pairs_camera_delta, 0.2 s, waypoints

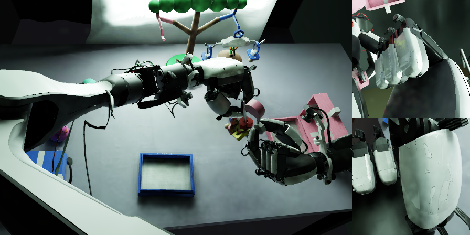R 178 21 659, -67 -73 14, 74 -63 22, 9, tips 16 89 76, 15 53 79, 21 74 13, 40 72 5, 56 71 -7. L 152 -12 679, 68 74 1, 71 -66 25, 0, tips 27 -82 73, 27 -55 75, 20 -73 15, 36 -72 4, 53 -71 -8. Camera 702, 11 -55 -83

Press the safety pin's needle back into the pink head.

R: position x=+0 y=+0 z=+0 grip=-9 thumb thumb_x=+0 thumb_y=+0 thumb_z=+0 index index_x=+0 index_y=+0 index_z=+0 | L: position x=+7 y=+4 z=-8 rotation rx=-0.4 ry=+1.4 rz=-0.3
